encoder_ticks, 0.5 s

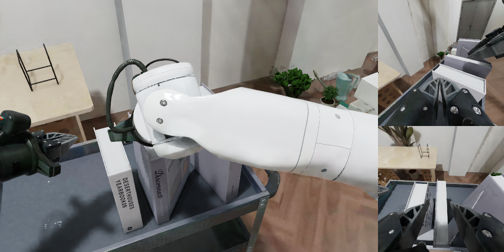R joints 9 -74 -1 -73 137 29 -64, 639 6 267, 70 6 -71, 9 -100 0, 42. L joints 27 -56 -55 -57 -27 30 -58, 661 148 252, 52 -75 -41, -82 -57 0, 0. Camera 187 66 676, 70 -24 -67, -33 -94 0
2154,1209,2036,1214,3606,2381,1317,42,2352,1407,1422,1402,1742,2395,1393,0

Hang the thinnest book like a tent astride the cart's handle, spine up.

2112,1198,2010,1251,3553,2364,1377,38,2351,1407,1422,1402,1741,2395,1393,0
